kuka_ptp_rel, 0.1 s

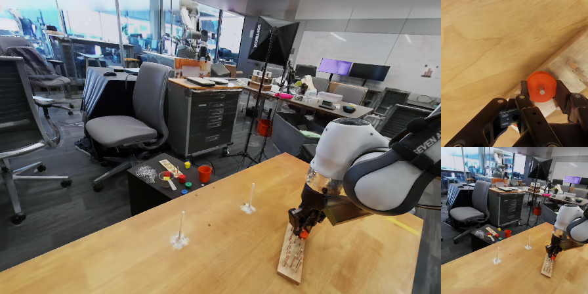R joints -3 50 3 -112 -11 162 27, 575 10 27, -1 -1 -100, 31 95 -1, 36. Camera 447 486 466, 67 -59 -44, -61 -78 12

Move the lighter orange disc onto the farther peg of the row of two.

PTP_REL {A1 -0.01, A2 -0.08, A3 0.01, A4 -0.08, A5 0.02, A6 -0.01, A7 0.01}
GRIP(0.0)
